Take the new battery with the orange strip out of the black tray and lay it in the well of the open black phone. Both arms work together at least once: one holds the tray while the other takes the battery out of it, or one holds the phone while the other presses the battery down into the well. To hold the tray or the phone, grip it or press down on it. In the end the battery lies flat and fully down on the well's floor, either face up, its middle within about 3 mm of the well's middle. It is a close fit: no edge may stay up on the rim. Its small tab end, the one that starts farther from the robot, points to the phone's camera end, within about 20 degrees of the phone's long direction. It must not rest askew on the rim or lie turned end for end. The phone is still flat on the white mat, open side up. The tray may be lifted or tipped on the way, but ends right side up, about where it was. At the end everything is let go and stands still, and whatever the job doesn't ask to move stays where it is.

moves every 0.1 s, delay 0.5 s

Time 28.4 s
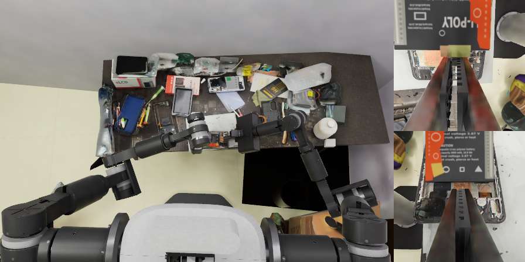C574 R531812337429570499498499600000e630787270 L501808335499600503501503400004e432772301

L502502500
L502501500
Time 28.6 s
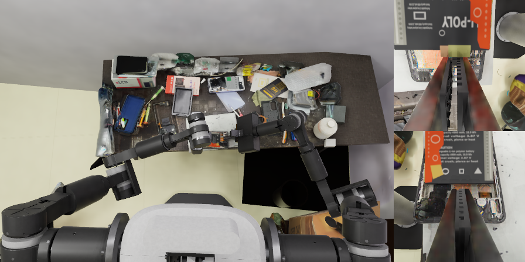C574 R531812337429570499498499600000e630787270 L502809335499600503502503400004e432772301

L501501500e504503495
L501502500e504503495
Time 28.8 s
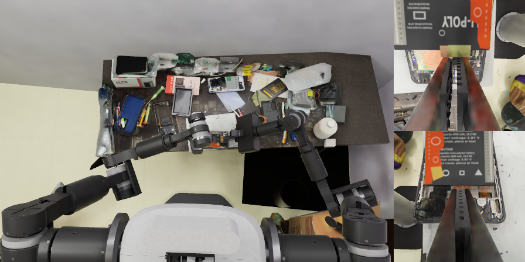C574 R531812337429570499498499600000e630787270 L502809335499600503502503400004e432773301

L503503499
L502502500
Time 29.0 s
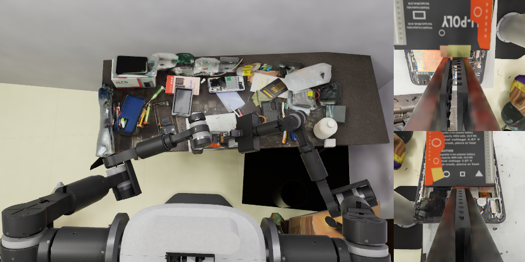C574 R531812337429570499498499600000e630787270 L502810335499600503502503400004e432773301

hold
hold
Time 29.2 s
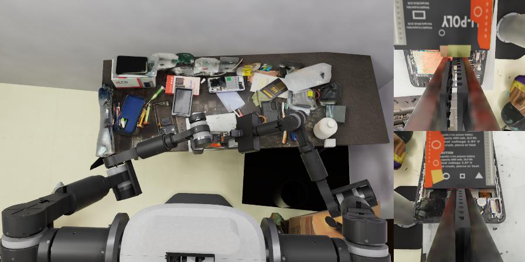C574 R531812337429570499498499600000e630787270 L503810335499600503502503400004e433773300

hold
hold
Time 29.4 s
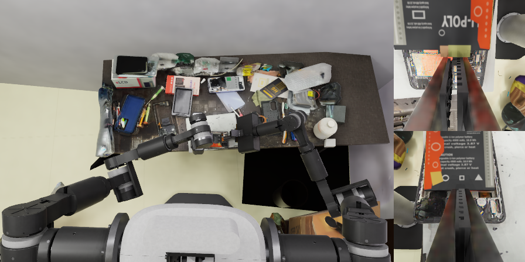C574 R531812337429570499498499600000e630787270 L503810335499600503502503400004e433773299

hold
L501502500
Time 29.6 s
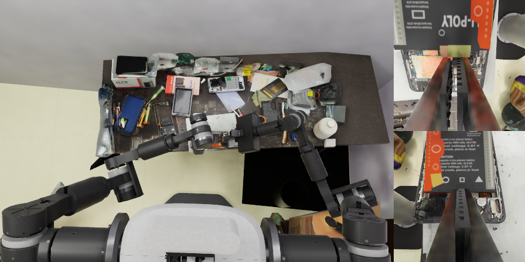C574 R531812337429570499498499600000e630787270 L503811335499600503502503400004e434773299

L501503500
L500502500
L500502500500501500496
L500502500
L500503501
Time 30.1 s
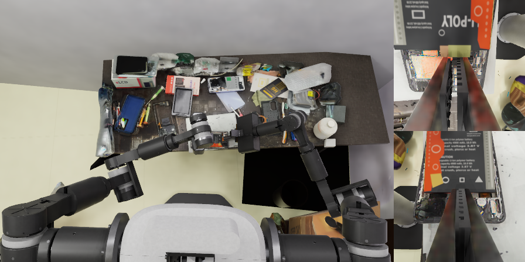C574 R531812337429570499498499600000e630787270 L503811335499600503502503400004e434773299

L500503500
L500502500
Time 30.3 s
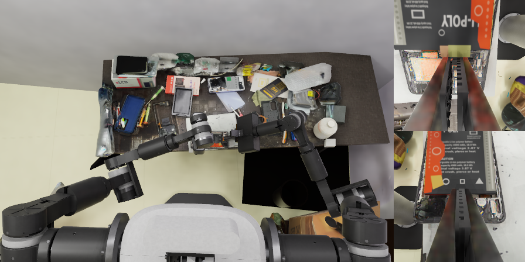C574 R531812337429570499498499600000e630787270 L503811335499600503502503400004e434773299

L500502500
L500502500
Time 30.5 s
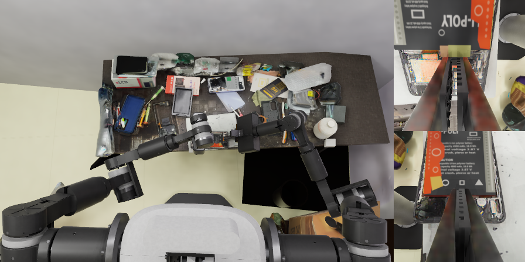C574 R531812337429570499498499600000e630787270 L504812335499600503501503400004e434773299

L500503500
L500503500
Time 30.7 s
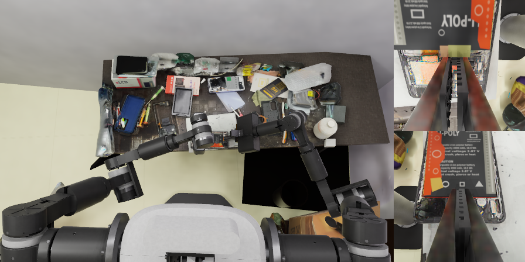C574 R531812337429570499498499600000e630787270 L504812335499600503501503400004e434773299

Le503503495
Le503503495
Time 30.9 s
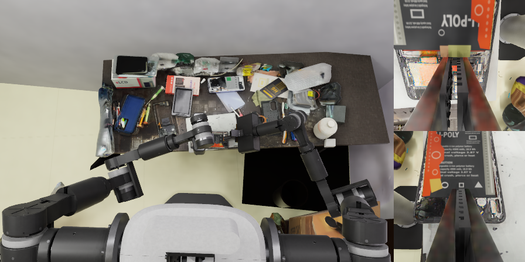C574 R531812337429570499498499600000e630787270 L504812335499600503501503400004e434773299

hold
hold
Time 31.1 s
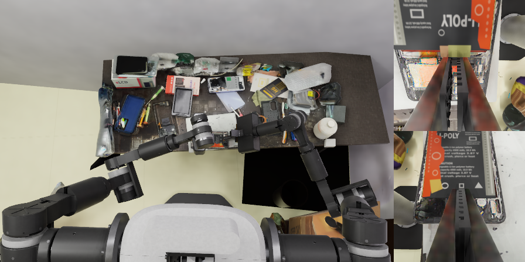C574 R531812337429570499498499600000e630787270 L504813335500600503501503400004e434773299

hold
L500500500500500500514
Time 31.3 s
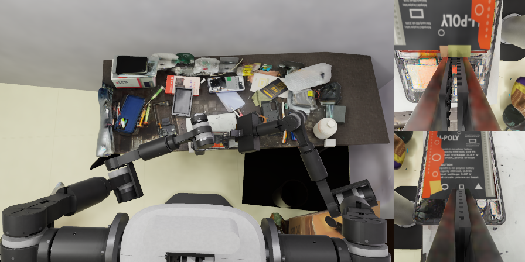C574 R531812337429570499498499600000e630787270 L504813335499600503501503400004e434774298

L500500500500500500511
hold
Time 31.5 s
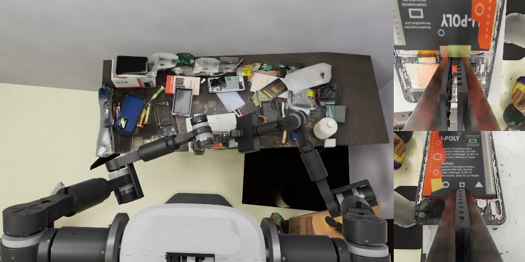C574 R531812337429570499498499600000e630787270 L504814335499600503501503400004e434774298

hold
hold
